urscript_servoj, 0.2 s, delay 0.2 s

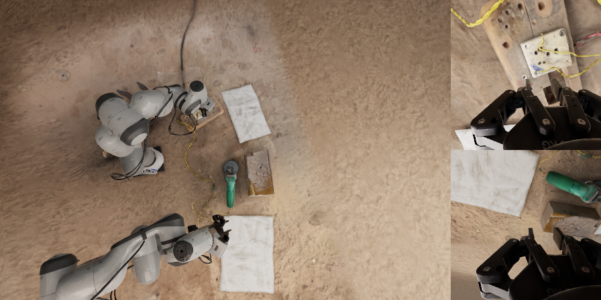R joints 2 -49 5 -159 1 137 4, 402 -214 365, 45 -1 -89, -4 100 -3, 38. L joints 1 7 29 -144 -7 150 37, 404 482 97, 0 0 -100, 2 100 0, 39. Camera 431 -49 1406, 4 18 -98, 98 -22 0
servoj([0.0317, -0.8544, 0.0872, -2.7835, 0.0145, 2.3911, 0.0644]) # right
rq_move(145) # right
servoj([0.0124, 0.1235, 0.5006, -2.5169, -0.1149, 2.6164, 0.6455]) # left
rq_move(143) # left

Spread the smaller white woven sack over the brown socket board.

servoj([0.0522, -0.7070, 0.1577, -2.7284, 0.0333, 2.4658, 0.1343]) # right
rq_move(143) # right
servoj([0.0081, 0.0794, 0.5130, -2.5013, -0.0693, 2.5628, 0.6046]) # left
